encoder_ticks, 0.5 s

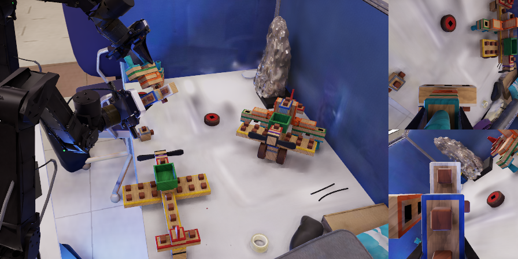R joints 51 112 46 68 35 47, 377 16 158, 96 29 -1, 18 -64 -74, 31. L joints -29 98 97 -48 -5 -79, 403 77 240, 55 -29 -78, 58 -54 61, 31. Camera 161 -819 740, 31 71 -63, 92 -40 0
2623,3320,2567,2820,2451,2587,31,1719,3161,3149,1501,1988,1148,31

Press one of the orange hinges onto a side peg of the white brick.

2623,3320,2567,2820,2451,2587,0,1718,3164,3147,1507,1987,1147,0
